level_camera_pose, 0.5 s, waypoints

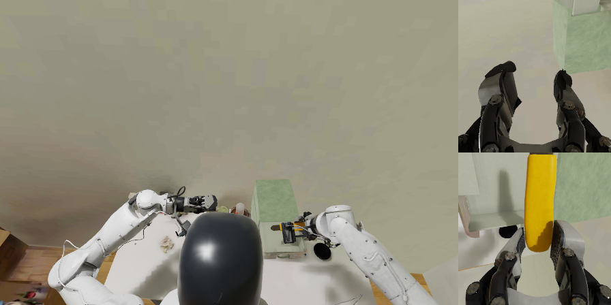R 287 861 427, -22 89 41, -10 -43 89, 32. L -49 807 483, 99 12 3, -12 99 10, 43. Camera 1198, 1 72 69, 100 -1 0
R572715357478589541490457589032 L488702371599512503488599510043

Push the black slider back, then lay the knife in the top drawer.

R569718355480592533472463588000 L488702371599511503488599510044
